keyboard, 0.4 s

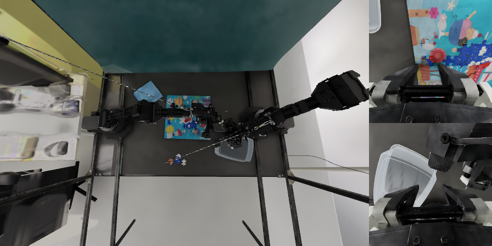R 226 702 73, 1 100 2, -28 -1 96, 51. L 126 789 167, 2 100 0, -100 2 3, 43. Camera 807, -2 98 20, 100 2 0

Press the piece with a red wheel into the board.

L> f1 w1
